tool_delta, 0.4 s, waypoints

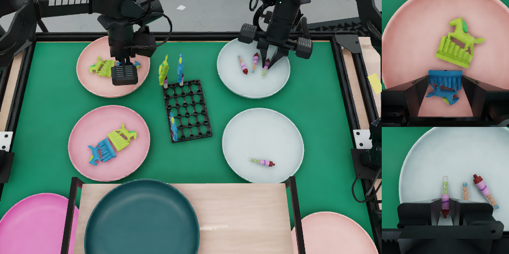R 211 730 497, -12 92 -37, -95 0 31, 10. L -185 730 483, -15 99 -5, -18 2 98, 54. Camera 749, 0 92 39, 100 0 0

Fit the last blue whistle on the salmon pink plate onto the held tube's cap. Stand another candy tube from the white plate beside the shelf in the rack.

R549517468483480457490 L491483436502470497460
